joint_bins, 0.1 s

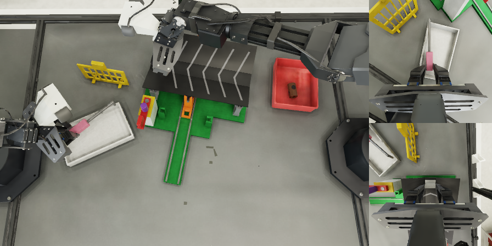R joints -27 40 -25 5 59 -17, 252 61 74, 6 32 -95, 98 -21 0, 32. L joints 6 -34 74 27 29 -52, 66 284 40, 26 -36 -90, -80 -61 2, 19. Camera -146 -1 780, 30 0 -95, -1 -100 0

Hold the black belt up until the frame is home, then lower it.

128 128 128 128 128 128 0 127 130 129 131 126 124 0
